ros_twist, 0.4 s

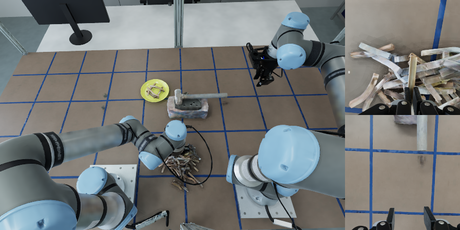R 438 -351 286, 1 3 -100, 100 6 1, 42. L 148 44 79, 0 0 -100, 8 -100 0, 8. Camera -130 40 975, 49 2 -87, -1 -100 -3

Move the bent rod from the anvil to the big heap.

right_twist: {linear: {x: 0.000, y: 0.000, z: 0.000}, angular: {x: 0.00, y: 0.00, z: 0.00}}
right_gripper: {position: 0.042}
left_twist: {linear: {x: 0.002, y: -0.001, z: -0.001}, angular: {x: 0.00, y: 0.00, z: -0.01}}
left_gripper: {position: 0.024}
